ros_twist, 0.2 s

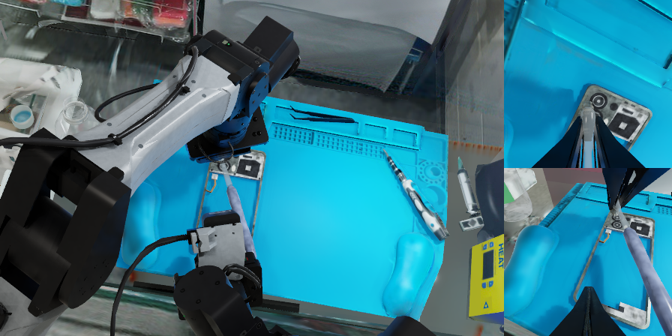R 311 28 44, 83 29 -49, 32 -95 0, 0. L 454 34 49, 20 7 -98, 39 -92 2, 12. Camera 0 3 852, 47 -2 -88, 12 -99 9

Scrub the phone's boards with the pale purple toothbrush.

right_twist: {linear: {x: 0.000, y: 0.000, z: 0.000}, angular: {x: 0.00, y: 0.00, z: 0.00}}
right_gripper: {position: 0.000}
left_twist: {linear: {x: -0.002, y: 0.000, z: 0.000}, angular: {x: -0.01, y: 0.00, z: -0.01}}
left_gripper: {position: 0.000}
